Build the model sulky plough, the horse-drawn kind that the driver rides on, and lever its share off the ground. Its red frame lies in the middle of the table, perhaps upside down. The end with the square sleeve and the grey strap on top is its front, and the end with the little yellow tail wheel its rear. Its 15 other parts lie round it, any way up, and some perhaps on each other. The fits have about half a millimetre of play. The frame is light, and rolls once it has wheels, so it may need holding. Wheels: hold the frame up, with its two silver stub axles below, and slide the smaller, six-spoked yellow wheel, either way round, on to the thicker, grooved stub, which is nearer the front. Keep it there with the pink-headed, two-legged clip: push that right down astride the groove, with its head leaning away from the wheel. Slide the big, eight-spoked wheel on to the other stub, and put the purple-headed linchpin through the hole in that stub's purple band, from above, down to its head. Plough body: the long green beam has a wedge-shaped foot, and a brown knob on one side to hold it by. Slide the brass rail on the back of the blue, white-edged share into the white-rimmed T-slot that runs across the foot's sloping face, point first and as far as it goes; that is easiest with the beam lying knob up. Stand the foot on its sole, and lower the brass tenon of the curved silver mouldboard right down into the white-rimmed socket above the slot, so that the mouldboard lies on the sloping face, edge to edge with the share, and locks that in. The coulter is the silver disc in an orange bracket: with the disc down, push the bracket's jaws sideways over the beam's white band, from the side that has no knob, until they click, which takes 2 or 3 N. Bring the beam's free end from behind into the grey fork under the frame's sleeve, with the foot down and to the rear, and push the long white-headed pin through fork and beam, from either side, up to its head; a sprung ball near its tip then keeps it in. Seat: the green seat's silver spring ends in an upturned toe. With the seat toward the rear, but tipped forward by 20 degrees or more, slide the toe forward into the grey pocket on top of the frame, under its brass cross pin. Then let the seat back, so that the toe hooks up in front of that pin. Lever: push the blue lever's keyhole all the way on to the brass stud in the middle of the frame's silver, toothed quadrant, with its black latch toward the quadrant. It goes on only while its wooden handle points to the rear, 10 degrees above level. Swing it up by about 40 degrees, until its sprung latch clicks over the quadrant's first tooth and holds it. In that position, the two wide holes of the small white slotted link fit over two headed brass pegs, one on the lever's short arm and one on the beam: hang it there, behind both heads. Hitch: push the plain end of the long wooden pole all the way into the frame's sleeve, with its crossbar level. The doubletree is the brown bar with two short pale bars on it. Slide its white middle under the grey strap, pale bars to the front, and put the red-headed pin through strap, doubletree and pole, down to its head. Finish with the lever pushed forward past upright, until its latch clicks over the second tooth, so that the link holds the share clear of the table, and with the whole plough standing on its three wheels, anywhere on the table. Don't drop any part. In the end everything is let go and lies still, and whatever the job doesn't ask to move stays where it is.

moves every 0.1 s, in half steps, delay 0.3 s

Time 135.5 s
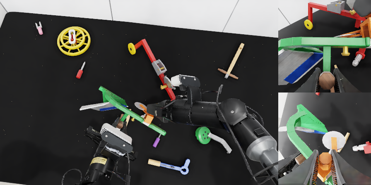C569 R502669308425560528566571525014 L483677301525545586585533458016

R502510498485508515490
R501512494487508513490
R499510494491506509490
R500508496495504507490
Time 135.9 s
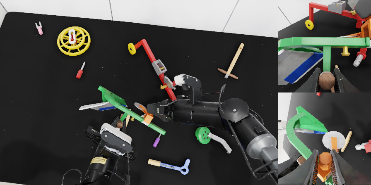C569 R503670308422556527561577518014 L483677301524544586585533459016

R500506496
R500506496
R500506496
R500506496
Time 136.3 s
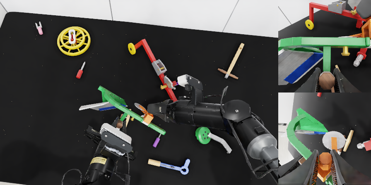C569 R503670308420554528558580513014 L483677301524545586585533459016

R500506496
R500506496
R500504498
hold
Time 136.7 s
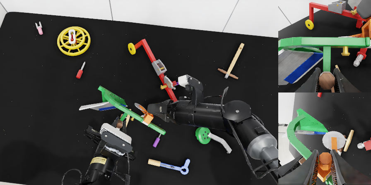C569 R503670308420553528558581512014 L483677301524545586585533459016

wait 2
R495504494
R493508491
R491508489
R489508487
R484508483 L502494502
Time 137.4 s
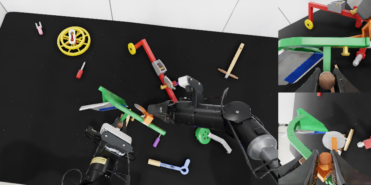C569 R503671307420553528557581511014 L483677301525545586585533458016

R484508481 L502494502
R486506481 L504492504
R493500493 L504494502
R498496498 L502496502
